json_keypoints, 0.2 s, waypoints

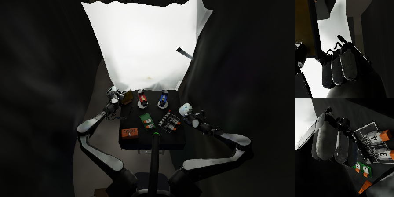R 424 -270 91, 0 1 -100, -92 -40 0, 97, tips 26 133 65, 32 7 74, 21 72 4, 37 72 -9, 51 70 -22. L 600 244 117, 47 -74 -48, 82 57 -7, 10, tips 28 -90 79, 26 -53 80, 14 -73 20, 29 -74 7, 44 -78 -6. Camera -118 18 1182, 54 2 -84, 1 -100 -1
{"right": {"points": [423.8, -271.0, 211.3, 477.3, -246.5, 91.5, 370.1, -293.4, 91.2], "thumb": [26.1, 133.0, 65.1], "index": [32.4, 7.2, 73.5], "middle": [20.5, 71.5, 4.3], "ring": [37.2, 71.7, -9.2], "little": [51.5, 70.3, -22.4]}, "left": {"points": [543.3, 332.2, 174.6, 612.2, 252.1, 115.9, 588.0, 235.1, 118.1], "thumb": [27.8, -89.6, 78.8], "index": [25.7, -53.2, 80.5], "middle": [13.8, -73.0, 20.4], "ring": [29.3, -73.6, 7.5], "little": [44.1, -77.8, -5.6]}}

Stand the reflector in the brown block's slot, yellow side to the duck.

{"right": {"points": [423.9, -270.8, 211.2, 477.5, -246.4, 91.4, 370.3, -293.4, 91.1], "middle": [20.5, 71.5, 4.2]}, "left": {"points": [532.2, 327.3, 173.8, 600.6, 247.5, 114.9, 584.2, 236.0, 114.9]}}
